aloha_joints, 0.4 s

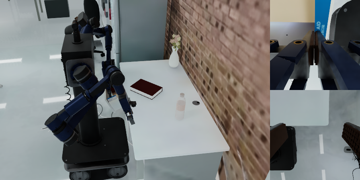R joints -147 59 143 -79 102 16, 239 -505 252, 29 1 -96, -1 -100 -1, 75. L joints 57 47 -115 155 -59 81, 143 327 -171, 12 0 -99, 0 -100 0, 1. Camera 105 -1553 1169, 12 82 -56, 99 -14 0
[0.999, 0.822, -2.010, 2.709, -1.026, 1.410, 0.01, -2.566, 1.038, 2.495, -1.378, 1.788, 0.277, 0.99]

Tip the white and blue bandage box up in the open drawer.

[0.989, 0.824, -2.014, 2.700, -1.039, 1.407, 0.53, -2.567, 1.022, 2.490, -1.375, 1.784, 0.288, 0.99]
